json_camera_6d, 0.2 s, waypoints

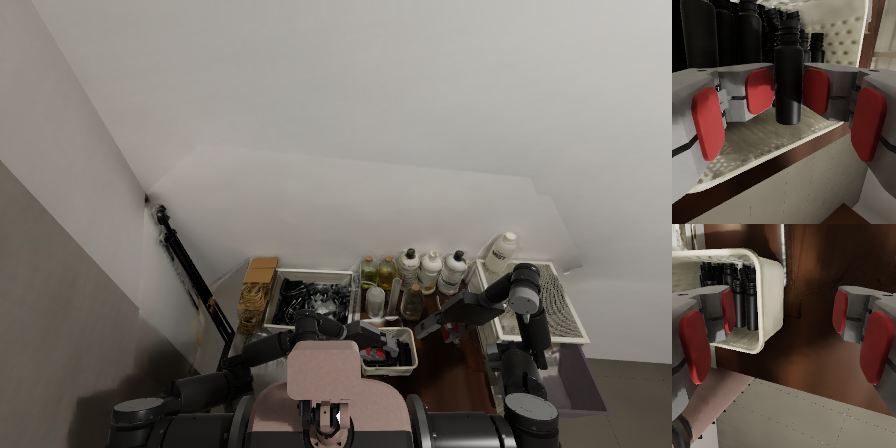R 329 378 1104, -35 61 71, 94 24 25, 95. L 187 453 1135, 65 48 59, 76 -43 -48, 18. Camera 1223, -2 -69 -73
{"right": {"position": [0.329, 0.378, 1.104], "rotation": [0.018, -0.753, 0.657, 0.937, 0.242, 0.252], "gripper": 0.095}, "left": {"position": [0.187, 0.453, 1.135], "rotation": [-0.024, -0.765, 0.643, 0.761, -0.431, -0.484], "gripper": 0.018}}

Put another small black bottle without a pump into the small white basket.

{"right": {"position": [0.331, 0.380, 1.104], "rotation": [0.013, -0.750, 0.661, 0.939, 0.237, 0.250], "gripper": 0.095}, "left": {"position": [0.184, 0.451, 1.132], "rotation": [-0.024, -0.765, 0.644, 0.762, -0.431, -0.483], "gripper": 0.029}}
